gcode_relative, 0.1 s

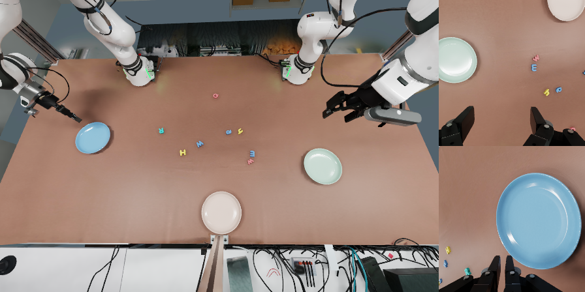R 385 -749 142, 34 55 -76, -38 -66 -65, 11. L 552 392 442, -1 -17 -98, -10 -98 17, 73. Camera 828 32 935, -34 -3 -94, 0 100 -3

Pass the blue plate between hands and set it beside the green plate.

T1 G91 G1 X7.0 Y-15.8 Z-3.3 A-0.4 B0.1 C3.7 S19.8
T2 G91 G1 X0.0 Y0.0 Z0.0 A0.0 B0.0 C0.0 S73.9
